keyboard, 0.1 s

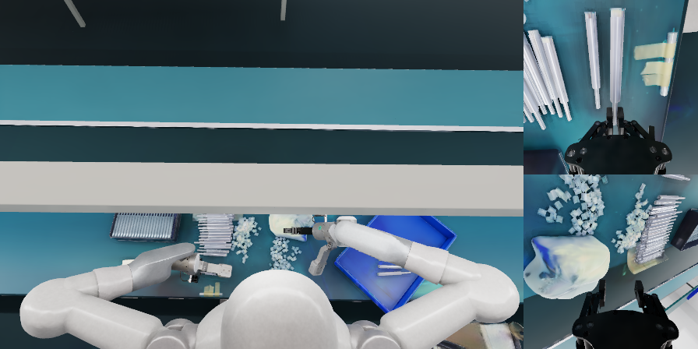R 111 1057 280, -56 80 22, -83 -55 -12, 40. L -244 1198 155, -1 100 1, -10 1 -99, 6. Camera 1244, 0 90 43, 100 0 0

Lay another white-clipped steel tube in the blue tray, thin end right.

R> a15 r8 s18 i1 q4 j2 L> x6
